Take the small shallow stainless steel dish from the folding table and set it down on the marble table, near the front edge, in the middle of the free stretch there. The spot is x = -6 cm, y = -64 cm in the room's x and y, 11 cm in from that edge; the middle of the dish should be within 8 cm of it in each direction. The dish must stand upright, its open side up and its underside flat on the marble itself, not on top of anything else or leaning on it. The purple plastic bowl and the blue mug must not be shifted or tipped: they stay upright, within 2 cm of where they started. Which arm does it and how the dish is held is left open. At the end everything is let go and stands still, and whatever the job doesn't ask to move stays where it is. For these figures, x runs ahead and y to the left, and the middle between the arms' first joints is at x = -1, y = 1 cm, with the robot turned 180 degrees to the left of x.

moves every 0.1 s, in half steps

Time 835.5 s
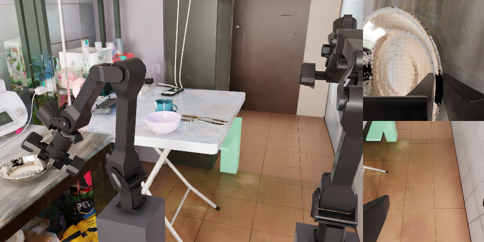C520 R611567497521563574596502471086 L390629488445577532582557503005

hold
L500504500
L500508500
L500508500
L500508500
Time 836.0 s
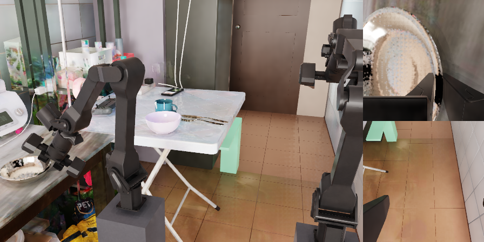C520 R611567497521563574596502471086 L390630488445577532582557503005

L498508500
L498508500
L500510500
L502510500
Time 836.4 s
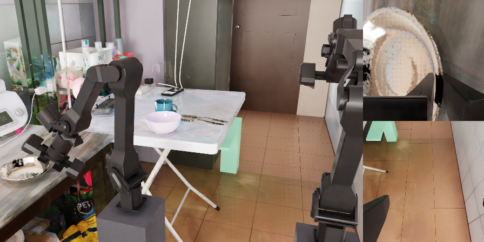C520 R611567497521563574596502471086 L390631489444576532581558503005

L500500500
L500500500
hold
hold
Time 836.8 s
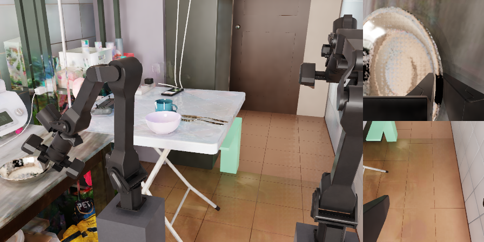C520 R611567497521563574596502471086 L390631489445577532582558503005

hold
hold
L500502500500500502523
L500502500500500502523
L500500500500500500519
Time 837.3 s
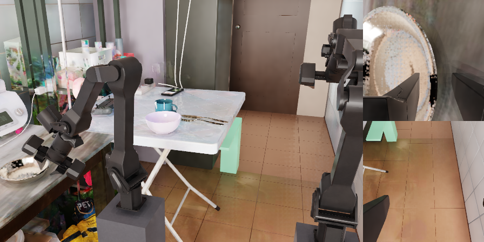C520 R611567497521563574596502471086 L390632489444577532582558503029

hold
hold
hold
hold
L513478493
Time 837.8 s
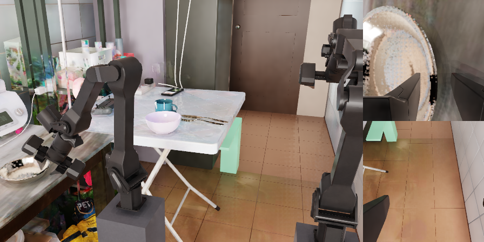C520 R611567497521563574596502471086 L390632489445577532582558503028

L527458484
L536432480500500500532
L540414477500500500532
L529416483500500500519
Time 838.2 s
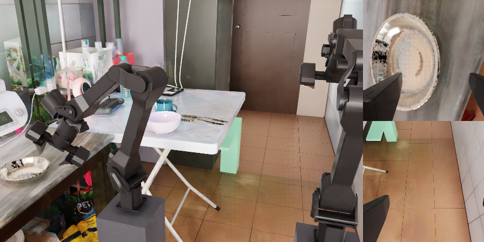C520 R611567497521563574596502471086 L397617485444577532582558503061

L518430490
L507462496
L502486500
hold
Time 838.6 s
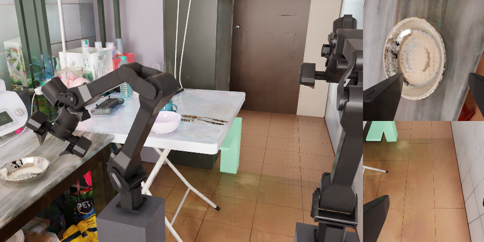C520 R611567497521563574596502471086 L398610484444577532582558503060

hold
hold
hold
hold
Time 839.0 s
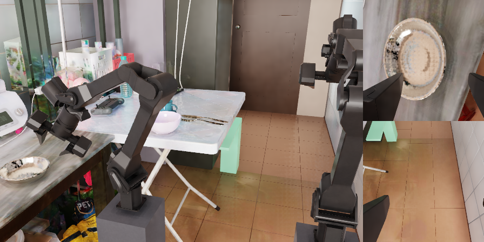C520 R611567497521563574596502471086 L398610484444577532581558503060

hold
hold
hold
hold
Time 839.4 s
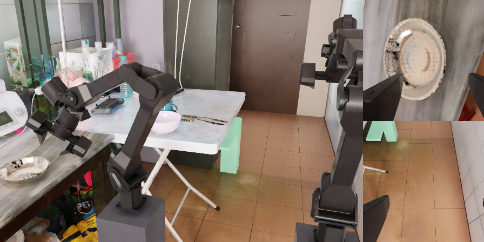C520 R611567497521563574596502471086 L398610484444577532581558503060

hold
hold
hold
hold
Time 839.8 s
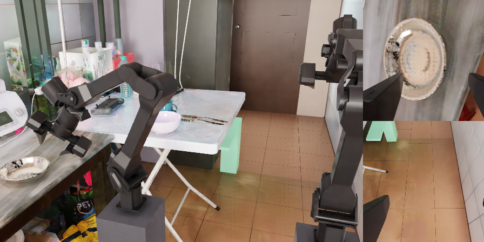C520 R611567497521563574596502471086 L398610484444577532581558503060

done
